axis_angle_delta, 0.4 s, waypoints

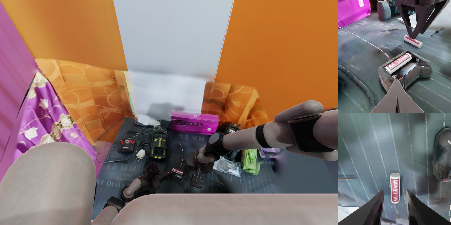R 396 -70 38, 0 1 -100, 33 94 1, 29. L 378 72 38, 43 -85 -29, -89 -45 -2, 0. Base. Camera 64 60 771, 69 0 -72, 0 -100 0

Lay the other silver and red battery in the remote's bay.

right position: -0.5 -0.4 -2.0; rotation: -0.65 0.30 0.70 1.4; gripper: 3.1
left position: -0.1 0.0 -0.4; rotation: 0.24 0.81 0.54 1.4
base: 0.0 0.0 0.0
